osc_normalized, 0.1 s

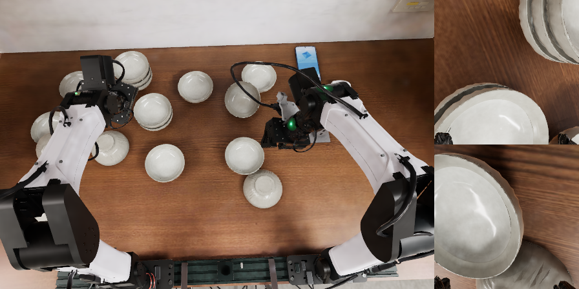R 321 -128 117, -2 36 -93, 1 -93 -36, 49. L 458 273 145, 54 4 -84, 78 -40 48, 53. Camera 66 24 793, 36 0 -93, -4 -100 -1

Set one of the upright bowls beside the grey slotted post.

[-0.011, 0.015, -0.071, 0.000, 0.000, 0.000, 0.03, 0.000, 0.000, 0.000, 0.000, 0.000, 0.000, -0.10]
